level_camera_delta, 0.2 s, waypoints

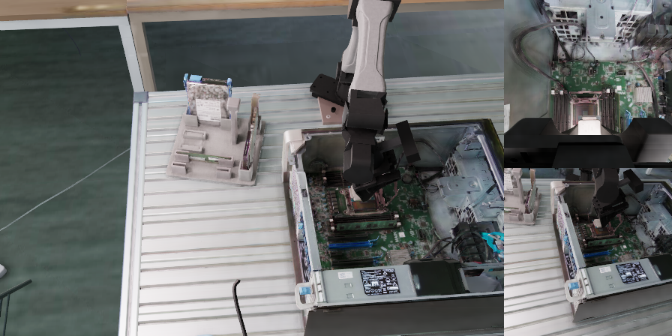R 245 1038 709, 42 91 -2, 7 -6 -100, 41. Camera 1119, 0 80 59, 100 0 0

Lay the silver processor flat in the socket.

R507517507506498499489
